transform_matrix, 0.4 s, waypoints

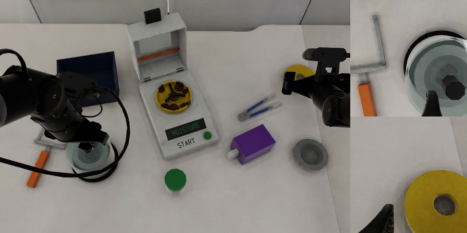R 483 -312 55, 79 -3 -62, -3 -100 0, 99. L 279 198 120, 12 -5 -99, -32 -95 1, 47. Camera 3 7 713, 49 1 -87, 1 -100 0
right matrix: 0.618 -0.031 0.786 0.483 -0.016 -1.000 -0.027 -0.312 0.786 0.004 -0.618 0.055; gripper: 0.099
left matrix: 0.938 -0.325 0.123 0.279 -0.321 -0.946 -0.050 0.198 0.133 0.008 -0.991 0.120; gripper: 0.047

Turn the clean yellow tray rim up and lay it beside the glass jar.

right matrix: 0.616 -0.031 0.787 0.489 -0.016 -1.000 -0.027 -0.313 0.787 0.004 -0.617 0.049; gripper: 0.100
left matrix: 0.930 -0.318 0.183 0.276 -0.310 -0.948 -0.073 0.196 0.197 0.011 -0.980 0.128; gripper: 0.048
